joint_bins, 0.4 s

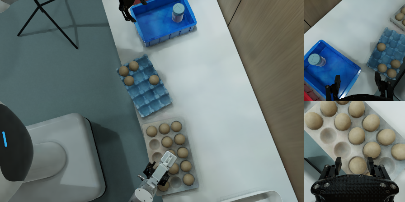R joints 71 55 -92 -93 78 44 0, 500 -189 90, 38 32 -87, 65 -76 1, 49. L joints -59 54 40 -64 -17 42 -70, 582 363 262, 46 -45 -77, -71 -71 0, 71. Camera 470 -191 1230, 7 22 -97, 96 -29 0

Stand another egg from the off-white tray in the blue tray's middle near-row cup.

119 129 135 131 122 127 132 179 128 128 128 128 128 128 128 255
